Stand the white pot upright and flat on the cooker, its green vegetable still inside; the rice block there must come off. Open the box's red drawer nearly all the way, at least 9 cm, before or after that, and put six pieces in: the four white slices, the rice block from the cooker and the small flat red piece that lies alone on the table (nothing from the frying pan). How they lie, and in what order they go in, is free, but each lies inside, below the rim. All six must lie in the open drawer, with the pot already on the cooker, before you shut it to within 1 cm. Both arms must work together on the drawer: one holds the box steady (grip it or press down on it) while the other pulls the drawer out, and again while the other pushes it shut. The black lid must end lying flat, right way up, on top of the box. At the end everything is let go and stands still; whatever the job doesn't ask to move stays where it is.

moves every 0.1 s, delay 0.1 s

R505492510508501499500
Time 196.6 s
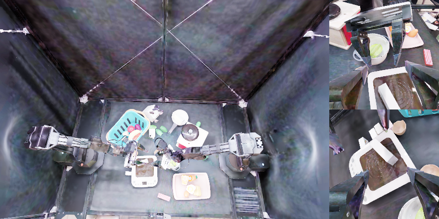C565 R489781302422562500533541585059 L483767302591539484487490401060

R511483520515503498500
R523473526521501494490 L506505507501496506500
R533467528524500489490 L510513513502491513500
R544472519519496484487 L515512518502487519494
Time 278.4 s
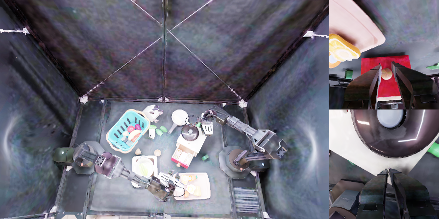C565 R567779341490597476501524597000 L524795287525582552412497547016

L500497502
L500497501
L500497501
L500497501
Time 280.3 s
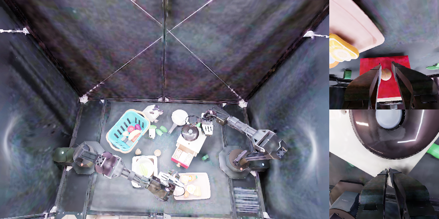C565 R566779341489597477501524597000 L524796288524582552411497546016

R500503500 L501496500
R501503499 L501496500
R501503499 L501496501
R501503499 L501495500
R501503499 L501495500
R501503499 L501496500
R500503500 L501495499
R501503499 L501496500
R500503499 L501496499
R501504499 L501496500
R501503499 L502495499
R501503499 L501495500
R501503500 L501496499
R500503499 L501495499
R500504499 L501496500
R501504500 L501496501
R501504499 L501494500
R501504499 L501495500
R501504498 L501495500
R501505499 L500496500
R501504499 L501496498
R501504499 L500497500
R500504500 L501496500
R501504500 L501496500
R501504499 L501495499
R501504499 L501496499
R500504500 L501496500
R500504499 L501496501
R501504500 L501495500
R501505499 L508496513
R500504500 L516495526
R500504499 L522496538
R500504499 L523500541
R501504500 L522504540501501500500
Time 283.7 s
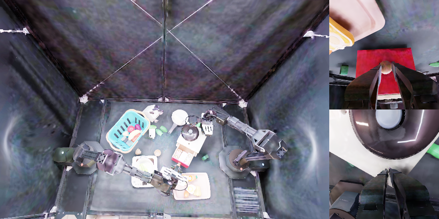C565 R566779341489597477501524597000 L529794296525582551411499546016

R501505499 L522505541
R501504499 L520506536
R501504500 L517506534
R500504499 L513506525
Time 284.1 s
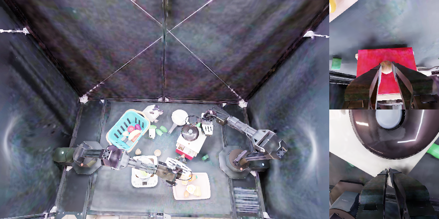C565 R566779341489597477501524597000 L537794310526581552412499547016

R501504500 L510506521
R500504499 L508506517
R501504500 L507505517
R501504499 L506504513
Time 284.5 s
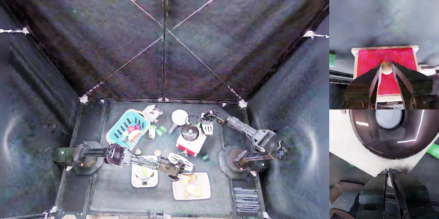C565 R566779341489597477501524597000 L539794314526582552412499547016

R500504500 L503504508
R500504500 L502504505
R500505500 L501505503
R501505499 L501504503
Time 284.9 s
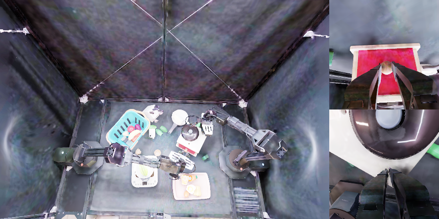C565 R566779341489597477501524597000 L540794316526582551412499547016

R501504499 L501505503
R501504500 L500505503
R501504500 L501505505
R500504499 L501504504
R501504500 L501503503
R500503500 L501505502
R500504500 L500504504
R501504499 L501503503
R501505499 L500505504
R501504499 L501503503
R500504500 L500505503
R500504500 L501504504
R500504499 L500504503
R501504500 L501503502
R501504499 L500505503
R500504499 L500505504
R501505499 L501503502
R501505500 L500505504
R501505500 L500505504
R500505499 L500505503
R500504500 L500505504
R500504499 L500505503
R501483501501500500500 L491497488
R501462503 L483490471
R491452501500510501500 L477466459500501499500
R478451497499521501500 L478440451500502497500
R467467493497533500500 L464439454499505499500
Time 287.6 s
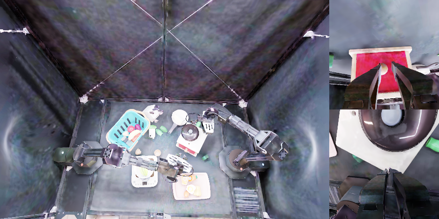C565 R565768341488596476514525596000 L534787308525582552411498546016

R461482491494540499500 L449451460498507502500
R457489490492542500500 L435471468496509503500
R457493491491543500500 L428482471495510503500
R456493491490543500500 L424492475495511504500
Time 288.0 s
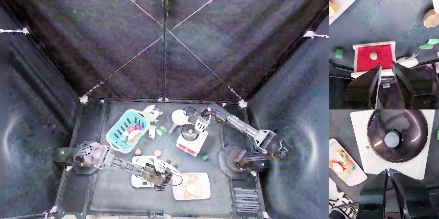C565 R552765337480595476563531572000 L514775298526584548416496554016

R456493492489543500500 L422497478495512505500
R456494492488542500500 L421503485495513505508
R457495491487542499500 L421509490495514506508
R457495491485541499500 L422513496495514506514
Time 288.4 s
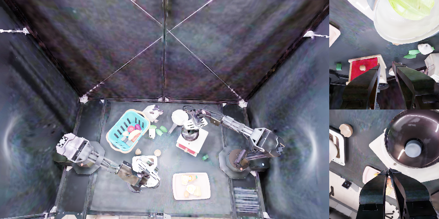C565 R540765334472593476590535528000 L490773293528588540423495564020

R457495491485541500500 L421517500496513506510
R457496490483540500500 L422519502496513506514
R457497491482540499500 L422519503496513507509
R458498491481540499500 L435518502497511506510
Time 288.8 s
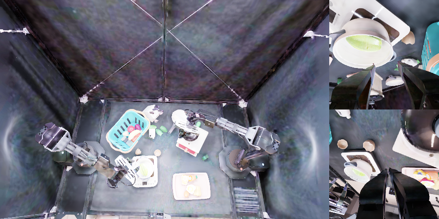C565 R524766331462589475589528463000 L460777295528591529435496576040

R459497491481540499500 L447517501498509505506
R458499490480539498500 L468514499499506505500
R458499490479538498500 L484510499500503504500
R458500490478538498500 L493508499501502503500
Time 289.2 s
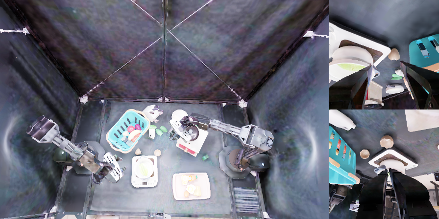C565 R513768328455586475563510423000 L448779296528593524440497580045

R459501490477537498500 L496507499501501503500
R459502490476537498500 L496508498501502503500
R459502490475537497500 L496508499502501503500
R459504488474536497500 L496508499502501503500
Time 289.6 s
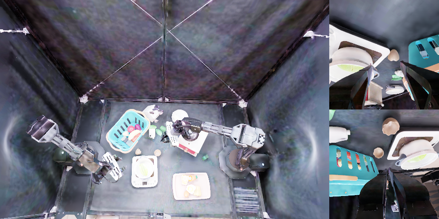C565 R498772325447581475511477403000 L448779296528593524440497580045

R460504489473536497500 L497507498501501503500
R460512490479528498500 L497508498501501503500
R460516491485519500500 L497508498501501503500
R461525493493509501500 L497507498501501503500
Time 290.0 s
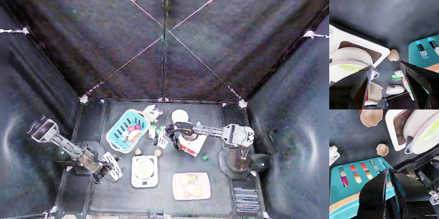C565 R486780322443578474474453415000 L448779296528593524440497580045

R462528495497504502500 L497508498502501503500
R468525495 L497507498502501503500
R473518496500501503500 L497508498501501503500
R477511497501500503500 L497508498501501503500
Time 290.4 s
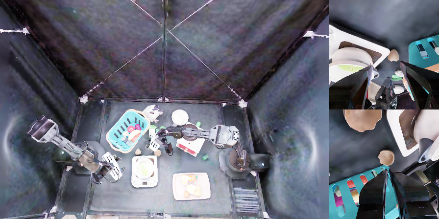C565 R476793321442578475471451418000 L448779296528593524440497580045

R478510496500500503500 L497507498501501503500
R484500497500499503500 L497508499502501503500
R489493497500499503500 L497508498502501503500
R492488499501500503500 L497507498502501503500
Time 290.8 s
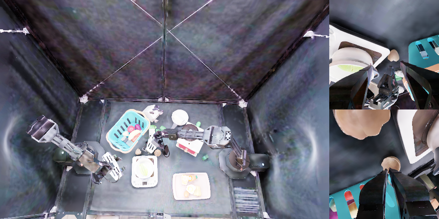C565 R472799321442578474471451418000 L448779296528593524440497580045

R493486497500500503500 L497507498501501503500
R494487497500500503500 L497508498501501503500
R494488496 L497508498501501503500
R494487498501500503500 L497508498502501503500
R494487497500500503500 L497507498501501503500
